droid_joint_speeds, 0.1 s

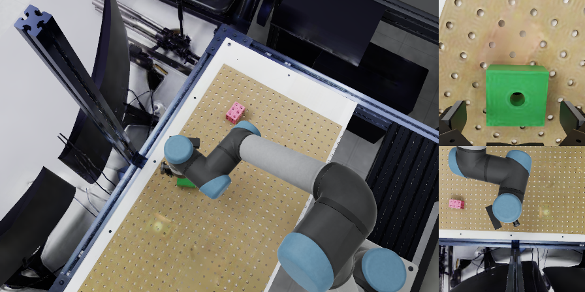R joints -193 -61 102 -131 -90 53, 618 -5 54, 0 1 -100, -92 -40 0, 85. Camera 375 231 1387, 14 -27 -95, -88 -47 1

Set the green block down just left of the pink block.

[0.00, 0.09, 0.04, -0.13, 0.00, 0.00, 0.00]
